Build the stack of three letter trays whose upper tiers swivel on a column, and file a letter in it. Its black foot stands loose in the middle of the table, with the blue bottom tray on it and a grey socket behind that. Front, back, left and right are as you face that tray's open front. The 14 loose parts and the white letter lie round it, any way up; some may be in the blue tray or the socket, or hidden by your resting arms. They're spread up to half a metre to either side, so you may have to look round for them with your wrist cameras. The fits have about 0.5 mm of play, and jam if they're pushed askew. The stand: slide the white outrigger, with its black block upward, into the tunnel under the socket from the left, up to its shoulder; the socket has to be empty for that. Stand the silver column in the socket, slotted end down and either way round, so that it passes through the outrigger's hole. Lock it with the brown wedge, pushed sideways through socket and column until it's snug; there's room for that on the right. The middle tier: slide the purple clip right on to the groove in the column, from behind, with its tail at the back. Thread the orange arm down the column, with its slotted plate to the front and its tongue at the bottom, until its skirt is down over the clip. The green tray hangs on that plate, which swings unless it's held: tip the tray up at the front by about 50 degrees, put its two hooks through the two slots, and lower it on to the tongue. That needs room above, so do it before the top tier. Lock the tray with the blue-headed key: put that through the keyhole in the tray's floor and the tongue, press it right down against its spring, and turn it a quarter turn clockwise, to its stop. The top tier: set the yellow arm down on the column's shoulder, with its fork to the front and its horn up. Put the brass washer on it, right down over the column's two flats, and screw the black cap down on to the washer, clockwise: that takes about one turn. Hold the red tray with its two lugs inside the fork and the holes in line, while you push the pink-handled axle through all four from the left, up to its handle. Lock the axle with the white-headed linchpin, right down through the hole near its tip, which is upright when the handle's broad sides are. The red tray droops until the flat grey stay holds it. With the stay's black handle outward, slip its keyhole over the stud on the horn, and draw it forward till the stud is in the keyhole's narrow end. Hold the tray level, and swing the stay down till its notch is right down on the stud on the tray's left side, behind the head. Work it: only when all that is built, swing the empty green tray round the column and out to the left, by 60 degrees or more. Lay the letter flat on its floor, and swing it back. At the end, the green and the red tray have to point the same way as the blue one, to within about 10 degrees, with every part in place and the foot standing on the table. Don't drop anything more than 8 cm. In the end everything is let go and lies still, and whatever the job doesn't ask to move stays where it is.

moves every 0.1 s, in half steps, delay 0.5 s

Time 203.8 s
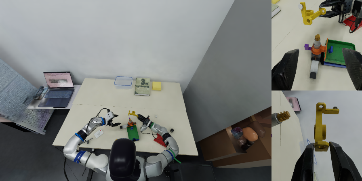C552 R500711349416488553526405518018e557702288 L468701337580550534539500408059e408671281

R495510492509490489490
R496510494505496492490
R494508494505496492490
R494506496505496492490
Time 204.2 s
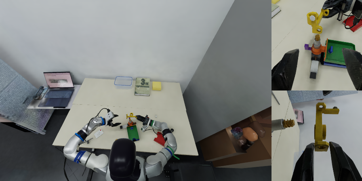C552 R497710346407492536510401504018e555699293 L468701337580550534539500408059e408671281

R496510496505496490490
R498504500502498494490
hold
R502494504
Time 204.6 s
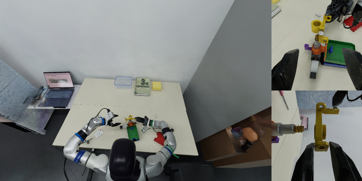C552 R495712343404498528502400499018e554698294 L468701337580550534539500408059e408671281

R502494504
R502494504
R504494506
R504494506
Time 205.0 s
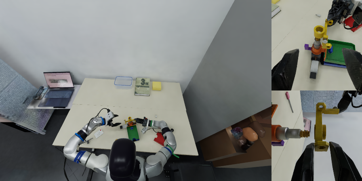C552 R494714342403502525497400498018e554697294 L468701337580550534539500408059e408671281

R504496504
R500496502
hold
hold
hold
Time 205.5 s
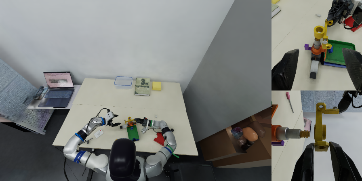C552 R494714342403503525497400498018e554697294 L468701337580550534539500408059e408671281

hold
hold
R500506498
R500512500
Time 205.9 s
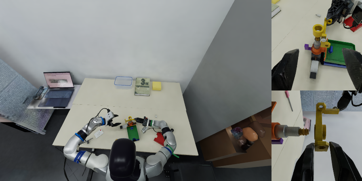C552 R494714343404502526497400497018e554697294 L468701337580550534539500408059e408671281

R500514500502498500490
R502516500
R502514498
R502508498
R500508498
R500508498
R500506500
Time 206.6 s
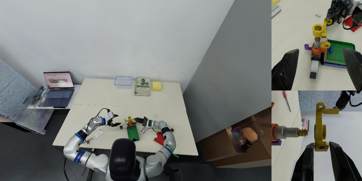C552 R494714343403500526499400497018e553698295 L468701337580550534539500408059e408671281

hold
hold
hold
hold
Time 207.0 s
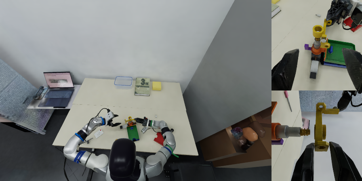C552 R494715343403500526499400496018e553698295 L468701337580550534539500408059e408671281

R500506500
R500512500
R500512500
R502514500
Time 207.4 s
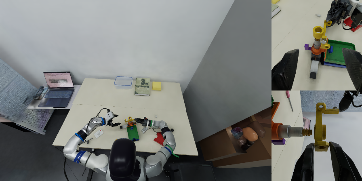C552 R494715343403501526498400496018e553698295 L468701337580550534539500408059e408671281

R502516500
R502514500
R502516500
R502518500
R502516500
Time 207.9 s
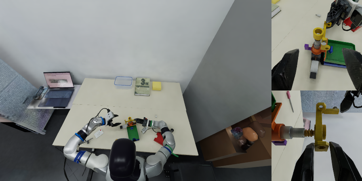C552 R494716342403501525498400496018e552698295 L468701337580550534539500408059e408671281

R502512500
R502506498
R502506498
R502504498
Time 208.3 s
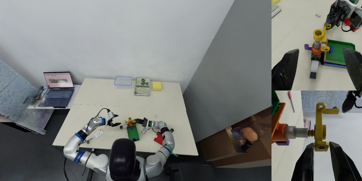C552 R494718342403501525498400496018e552699295 L468701337580550534539500408059e408671281

hold
hold
hold
hold
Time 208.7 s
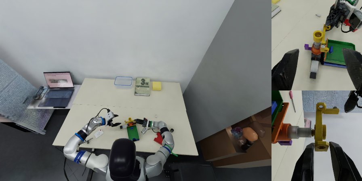C552 R494719343403501525498400496018e551699296 L468701337580550534539500408059e408671281

hold
R500506502
R500512502
R500518504
R500514504
R500512502
R500508500
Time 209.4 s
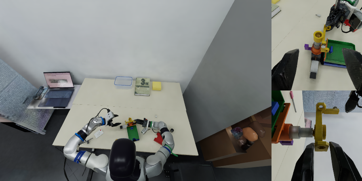C552 R494720342403501525498400496018e551700295 L468701337580550534539500408059e408671281

hold
hold
R500508500
R500514500
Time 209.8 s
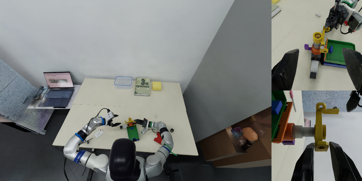C552 R494722343403500525499400496018e550700296 L468701337580550534539500408059e408671281

R500518502
R500518502
R500518502
R500518502
R500512500
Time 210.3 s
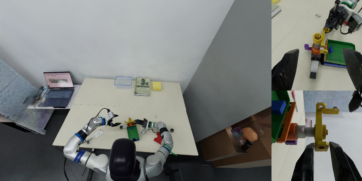C552 R494723343403501525498400496018e550701296 L468701337580550534539500408059e408671281

R500506500
hold
hold
hold
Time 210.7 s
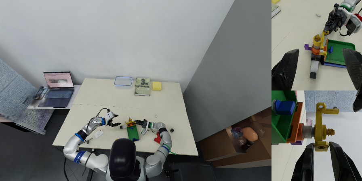C552 R494726343403501525498400496018e548702297 L468701337580550534539500408059e408671281

hold
hold
R500502500500500498514
R502502500500500498513
R500502500500500498510
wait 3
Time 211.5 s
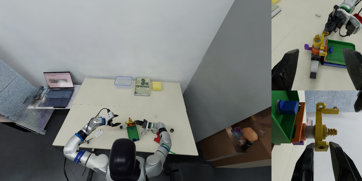C552 R494727343403501525498400496018e548702297 L468701337580550534539500408059e408671281

hold
hold
hold
hold
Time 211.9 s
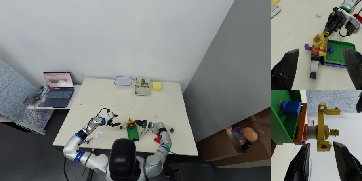C552 R494727343403502525497400496029e548702297 L468701337580550534539500408059e408671280

R520498496 L495514492498498504500
R539498491 L491530481495496510500
R545496487490504501500 L490542471493494512500
R539500483480506502500 L490548467491494513500
R529488488467514506500 L488548467491494513500
R519476493463518509500 L488548467491494513500
R510468495461520513500 L486550469491494513500
R506466496461520513500 L486550467489494515500
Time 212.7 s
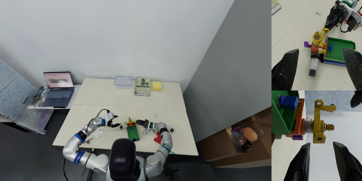C552 R497726343404501527498400495029e549701297 L467703336579551535541500409059e408671280

R506466498461520513500 L486550469491494515505
R508468501459522513500 L484550467491492515505
R506474496457520513500 L484552467491492515500
R504476496457520513500 L484550467489492513500
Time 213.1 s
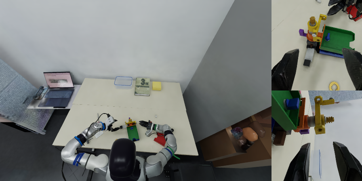C552 R504726341406507534498401515029e556700291 L465710330573558536545498411059e407670276

R502478496457520513532 L484550467489494513500
R504480496457522513532 L484550467489494515500
R504480494455520513519 L485550465491494515500
R502480494455520513500 L485552463491494515500
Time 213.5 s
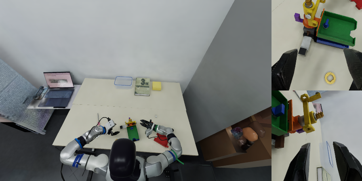C552 R506721340411511544506407536029e561696285 L463718325566566536549498413063e407670274

R498478494455518511500 L485552463489494513500
R498478494455516511500 L485550465489494513500
R496480494453514510500 L486548467491494513500
R496480494453512510500 L489546465491494513500
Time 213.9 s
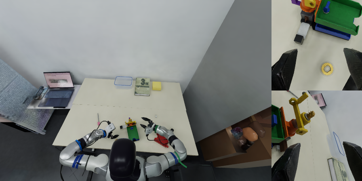C552 R508716339416518551517419556059e565690280 L460725321559572536554497416064e406670272

R495480492453512510500 L490542467491496511500
R494478494453512510500 L490540467489496511500
R492478493453512510500 L490536469491498509500
R492478493453510508500 L492532469491498509500
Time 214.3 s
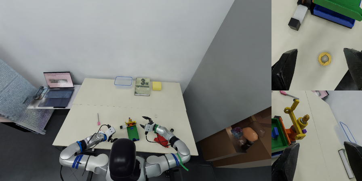C552 R508712339420526554528437573060e567683277 L457733316552578535558498419064e406671272

R496488496467508506500 L496524478494500506500
R496490496472506504500 L500518480494500504500
R496490498476506502500 L497516482494500504500
R494486500476506502500 L497516482496500504500
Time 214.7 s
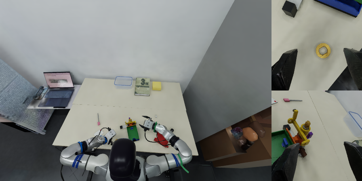C552 R506707337421536550536461585060e567678277 L455739313545582534561499421064e406672273

R496492500480506502500 L500516480494502504500
R496492500480506502500 L500516480494502504500
R496488500480506502500 L500516480494500504500
R496486502480506504500 L498516480494500504500
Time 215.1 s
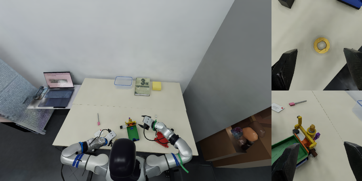C552 R505704336422543545541480589060e567675277 L454742311542584534563500422064e406673274

R502492504486506503500e497508510 L500514480494502502500
R504496506494504502500 L501510482
R504494506 L501508484
R503492508 L501508486
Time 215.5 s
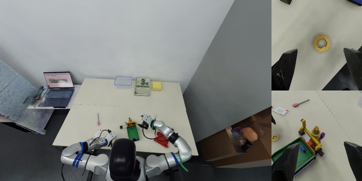C552 R503702335423548541543492590060e566674279 L454743310541585533563500423064e406674274

R503496508 L503508486
R504498506 L503506490
R504500506 L502502494
R504500504
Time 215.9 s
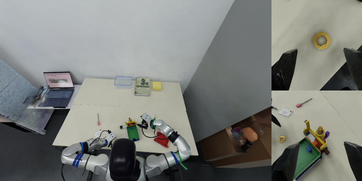C552 R503701334423550538544501590060e566675280 L453744309539586533564500423064e406674274

R502498504
hold
hold
hold
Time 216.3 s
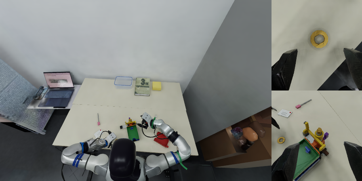C552 R503700335423550539545500589060e566675280 L454745308540586532563499423064e406674274

hold
L502500498500484500500
L504500496500468500500
L509500493498456498500
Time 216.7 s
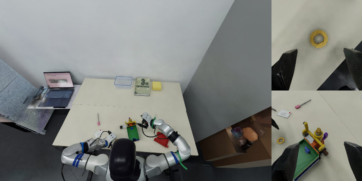C552 R503700335423550539545500589060e566675281 L454745308540586531563499422064e406674274

L511498491498456498500
L509498493498454498500
L509498493498454498500
L507500492498458498500
L506498494498462498500
L502498496498476498500
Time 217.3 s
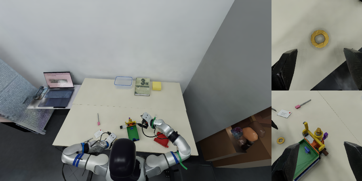C552 R503700335423550539545500589060e566675281 L454745307533586539575501434064e406676275

L502498496498488498500
hold
L500502496
L500502496
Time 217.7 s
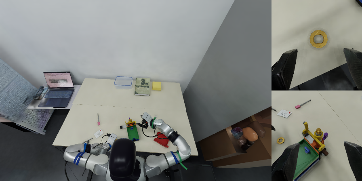C552 R503700335423550539545500589060e566675281 L455745307523586546589500455064e406679278

hold
hold
hold
L504514506500500500486
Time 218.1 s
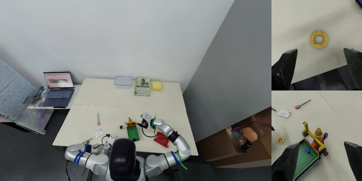C552 R503700335423550539545500589060e566675281 L456745307520586548593500462064e406680279

L505526512498500502486
L505532518500498502492
L499528518
L497518514
